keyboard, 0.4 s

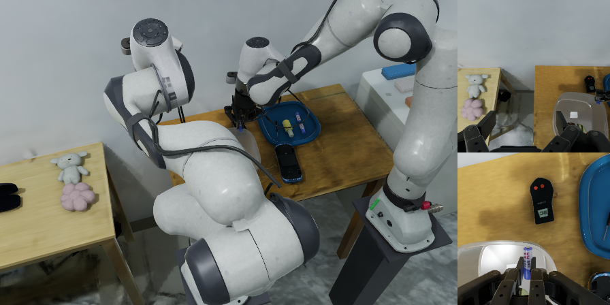R 41 1044 1004, -11 99 0, 98 11 15, 13. L -208 751 844, -15 87 48, 95 -1 31, 87. Camera 1164, 0 77 64, 100 0 0

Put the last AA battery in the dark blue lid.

R> d35 w34 q1 l1 x12
